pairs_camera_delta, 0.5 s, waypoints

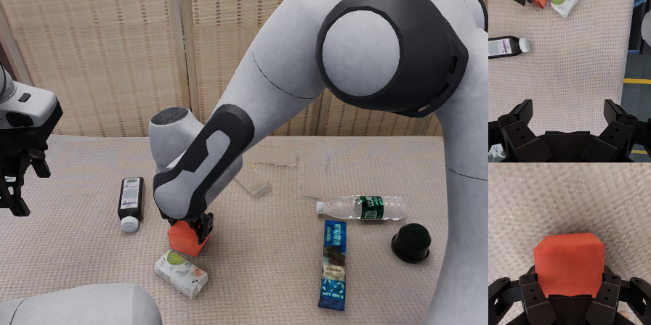R -132 168 853, 0 77 64, 89 29 -36, 60. L -363 51 620, 0 75 66, 3 66 -75, 85. Camera 725, 0 -75 -66

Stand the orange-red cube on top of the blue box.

R: position x=-5 y=-6 z=+3 rotation rx=+1.3 ry=+0.2 rz=+0.0 grip=-40 | L: rotation rx=+0.0 ry=+0.0 rz=-0.1
